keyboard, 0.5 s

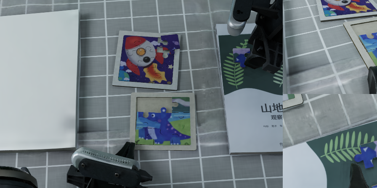R 176 664 396, -28 96 6, 27 1 96, 34. L -30 698 235, 23 42 88, 96 1 -26, 0. Camera 711, -1 90 43, 100 2 0

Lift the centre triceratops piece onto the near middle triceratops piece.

R> a50 r3 s26 k1 e20 j1
